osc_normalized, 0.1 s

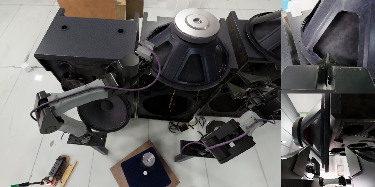R 282 -405 859, 93 37 -1, -2 2 -100, 87. L 318 -3 910, 87 -48 -7, -48 -87 -1, 0. Camera -168 14 1451, 48 3 -88, 9 -100 2

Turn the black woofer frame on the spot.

[0.010, 0.014, -0.001, 0.000, -0.003, 0.026, -1.00, 0.013, -0.012, -0.008, 0.005, 0.002, -0.004, 1.00]
